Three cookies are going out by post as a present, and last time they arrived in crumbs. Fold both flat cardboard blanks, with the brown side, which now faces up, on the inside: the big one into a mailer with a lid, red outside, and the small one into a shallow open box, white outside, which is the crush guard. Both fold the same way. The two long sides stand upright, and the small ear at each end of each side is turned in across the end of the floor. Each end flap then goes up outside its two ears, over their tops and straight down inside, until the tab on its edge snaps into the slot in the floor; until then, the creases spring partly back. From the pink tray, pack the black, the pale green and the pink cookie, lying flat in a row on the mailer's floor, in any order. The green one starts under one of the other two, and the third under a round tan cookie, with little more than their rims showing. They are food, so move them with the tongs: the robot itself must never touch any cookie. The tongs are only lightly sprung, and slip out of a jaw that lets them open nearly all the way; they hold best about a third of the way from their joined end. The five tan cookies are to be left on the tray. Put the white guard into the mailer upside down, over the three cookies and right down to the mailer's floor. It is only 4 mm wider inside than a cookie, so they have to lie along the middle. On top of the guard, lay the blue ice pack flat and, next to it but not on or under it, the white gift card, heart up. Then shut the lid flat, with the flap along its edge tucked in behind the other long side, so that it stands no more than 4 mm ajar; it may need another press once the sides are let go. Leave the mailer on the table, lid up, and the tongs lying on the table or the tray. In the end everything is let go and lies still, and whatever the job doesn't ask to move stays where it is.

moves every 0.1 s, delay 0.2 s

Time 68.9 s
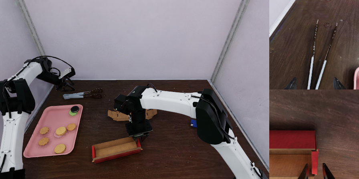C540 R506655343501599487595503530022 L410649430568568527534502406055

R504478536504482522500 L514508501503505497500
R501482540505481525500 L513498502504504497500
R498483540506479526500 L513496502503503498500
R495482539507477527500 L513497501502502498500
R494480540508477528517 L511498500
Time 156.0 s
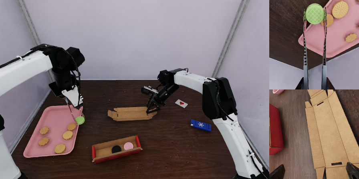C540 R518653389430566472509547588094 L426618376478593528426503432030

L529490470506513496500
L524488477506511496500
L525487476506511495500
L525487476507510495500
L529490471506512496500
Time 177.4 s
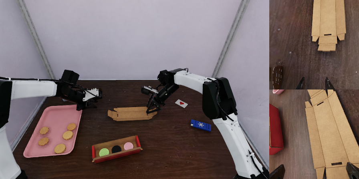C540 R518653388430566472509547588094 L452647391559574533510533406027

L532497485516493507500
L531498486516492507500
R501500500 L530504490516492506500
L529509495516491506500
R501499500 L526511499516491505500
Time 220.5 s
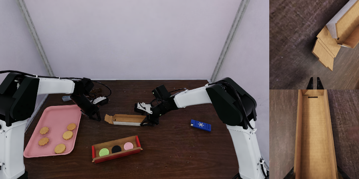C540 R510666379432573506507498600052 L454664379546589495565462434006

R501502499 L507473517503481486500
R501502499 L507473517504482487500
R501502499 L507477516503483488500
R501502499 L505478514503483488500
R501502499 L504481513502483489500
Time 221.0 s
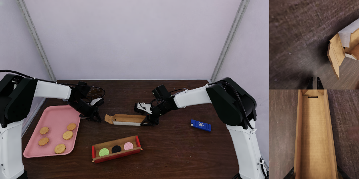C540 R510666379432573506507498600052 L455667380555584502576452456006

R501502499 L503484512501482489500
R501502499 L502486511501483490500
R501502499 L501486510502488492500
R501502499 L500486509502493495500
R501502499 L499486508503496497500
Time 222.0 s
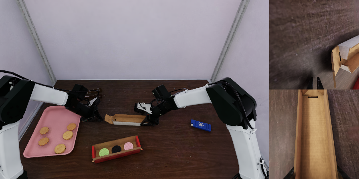C540 R510666379432573506507498600052 L457666381562577513578441479006

R501502499 L499487506504500499500
R501502499 L500488506504500499500
R501502499 L500491505503500499500
R501502499 L501496503
R501502499 L501499502
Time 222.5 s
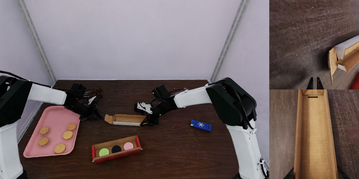C540 R510666379432573506507498600052 L456664382563576515578441478006

R501502499
R501502499
R501502499
R501502499
R501502499 L501504502
R501502499 L501507502
R501502499 L509508501500501496500
R501502499 L518510499499502493500
R501502499 L525507497498503491500
R501502499 L531505492496504491500
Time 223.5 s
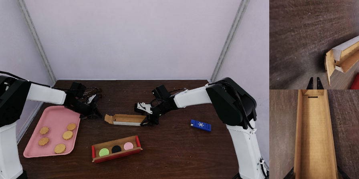C540 R510666379432573506507498600052 L457663384564575518577441476006

R501502499 L531500489495504492515
R501502499 L531496489495504492515
R501502499 L530497491496503494518
R501502499 L531498494497502495508
R501502499 L533501494497502495505
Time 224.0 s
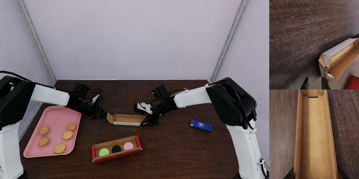C540 R510666379432573506507498600052 L463662384569571517572436475021

R501502499 L535505494497503495500
R501502499 L529508495497502496496
R501502499 L524510496497502498500
R502502499 L515510496497500504500
R502502500 L511512495498499510500
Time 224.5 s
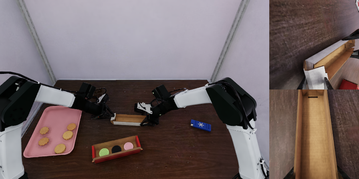C540 R510666379432573506507498600052 L472660383572568516569432475026

R501502499 L507513495499497515500
R501502499 L504515495498496518500
R501502499 L501515494498495519495
R501502499 L500515494498494520495
R501502499 L499516494498494520500
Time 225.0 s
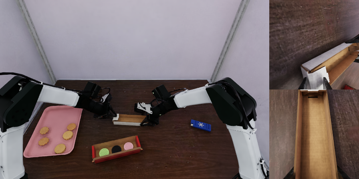C540 R510666379432573506507498600052 L475661384564574519576440475024

R501502499 L498516493498494520500
R501502499 L497517493497494521500
R501502499 L497518493497493521500
R501502499 L497519493497493523500
R501502499 L496519493497492525500
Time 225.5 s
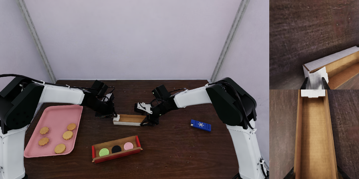C540 R510666379432573506507498600052 L475661384547585524588457479020

R501502499 L496519493498492526500
R501502499 L495519492498492526500
R501502499 L496518492498492525500
R501502499 L496516492498493524500
R501502499 L496515491497495518500
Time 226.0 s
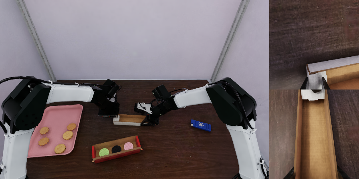C540 R510666379432573506507498600052 L475662384521594529598482487020

R501502499 L496513491497496513500
R501502499 L497512491497498508500
R502502500 L498511490497499506500
R501502499 L496511490497499509490
R501502499 L495510490497498511490
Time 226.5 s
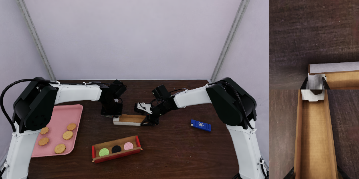C540 R510666379432573506507498600052 L475663385510595529599492491020

R501502499 L496510490497498511483
R501502499 L498510490498499508488
R501502499 L499510491498500506492
R501502499 L500510490498500505492
R501502499 L500510490497500505492
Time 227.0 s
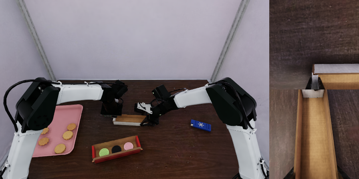C540 R510666379432573506507498600052 L474663385504596529600498493008

R501502499 L500510490497500505492
R501502499 L500510490497500505492
R501502500 L500510490497500504492
R502502500 L500510491497500503492
R502502499 L500509492497500502492
R501502499 L499509493497500502492
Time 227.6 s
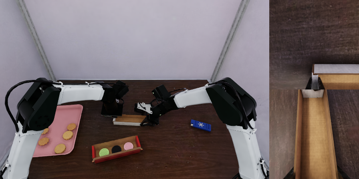C540 R510666379432573506507498600052 L474663384501595530600501494008

R501502499 L499509493497501501492
R501502499 L499509493497501501492
R501502499 L499509493497501501492
R501502499 L499509493496501501492
R501502500 L500511493496501501514
R502502500 L502512493497501501512
R502502500 L503511494497501500511
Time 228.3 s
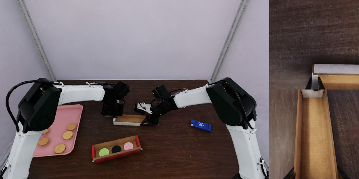C540 R510666379432573506507498600052 L474663384500595531600502494008

L501502499
L498496503
L498495502
L497495502500500499490
L495494502500500499490
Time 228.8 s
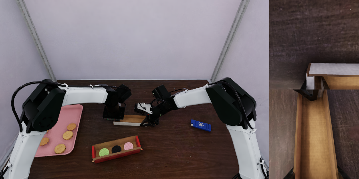C540 R510666379432573506507499600052 L475666382498596528600504493019

L496494502500500498483
L498494502500501497489
L499494502500501497492
L499494502500501497493
L499494502500501497493
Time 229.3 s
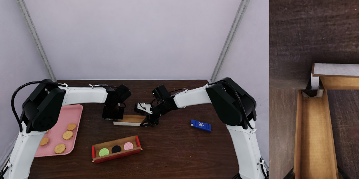C540 R510666379432573506507499600052 L474666382496596528600506494008

L499494502500501497493
L500495502500501497493
L501495501500501497493
L501495501500501497493
L501495501500501497493
L501495501
L501495501
L501495500
L501495500
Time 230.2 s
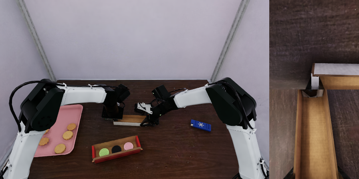C540 R510666379432573506507499600052 L474666382498596527600503494008

L501496500
L501496501
L501496501
L501496501
L501497501
L501497500
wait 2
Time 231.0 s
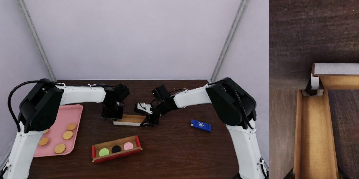C540 R510666379432573506507499600052 L474666382499596528600503494008

hold
R500501500500501499521
R501501500500501499521
R506499499500500492515 L499500502
R511497499500500484500 L497501504
R516495498500499478500 L497502504501499502493
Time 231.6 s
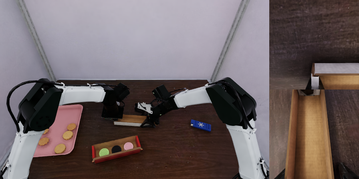C540 R510667380432573506509500600071 L475665381502597526600500492008

R519494498500499474500 L497502504501499502493
R521493497500499474500 L497502503501499502493
R520492497500498476500 L498502503
R517491497501498480500 L499502503
R511491498502498487500 L499502503
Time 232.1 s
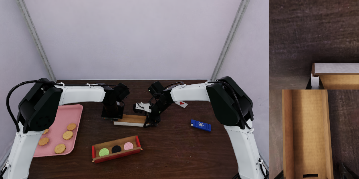C540 R516667379454588503510502599072 L474665381501597526600501492008

R508489499502497489500 L500502502
R507488501502497490500 L500502502
R506486503502497489500 L500503500
R505486503503497489500 L500504499
R502486503503497493500 L500504499
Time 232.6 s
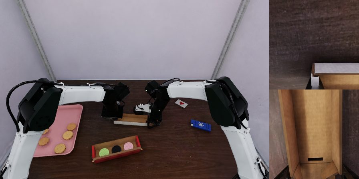C540 R522667378474596500511503599072 L474664382501596528600501493008

R498486503504497497500 L500504499
R495486504505497501500 L499504499
R493485506505497503500 L499504499
R491485506505497504500 L500502499
R491485506505497504500
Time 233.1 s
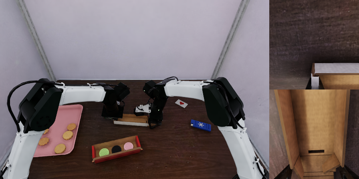C540 R524667377482598499511503599072 L474665382500596527600502493008

R491486506505497504500
R492486506504498504500
R492486506504498504500
R493487505504499504500
R494488504503499503500
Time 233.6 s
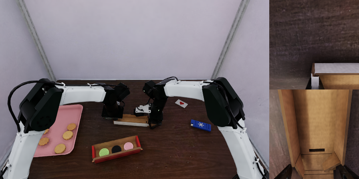C540 R524667377483598499509503600072 L474665382500596527600502493008

R495490503503500503500
R496491503502500503500
R497493503502501502500
R498497502
hold
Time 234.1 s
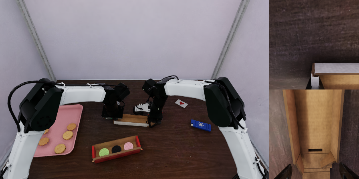C540 R523664378481598501508500600072 L474665382500596527600502493008

R499502501
hold
R500502500
R500502500
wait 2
R500502500
R501502499
R501503499
